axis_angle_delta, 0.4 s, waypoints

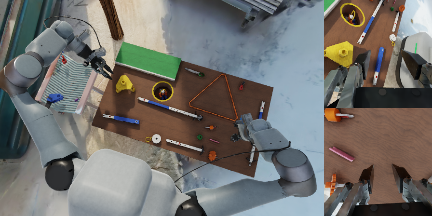R 378 -431 208, -6 7 -100, 50 -86 -9, 34. L 460 297 421, -23 -73 -64, -74 -30 60, 55. Camera 115 -83 1541, 23 7 -97, 30 -95 0

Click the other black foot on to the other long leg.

right position: -2.7 -11.7 -0.1; rotation: -0.24 0.22 -0.94 26.5; gripper: 3.4
left position: 2.8 11.8 -1.8; rotation: 0.49 -0.69 -0.54 27.6; gripper: 5.6
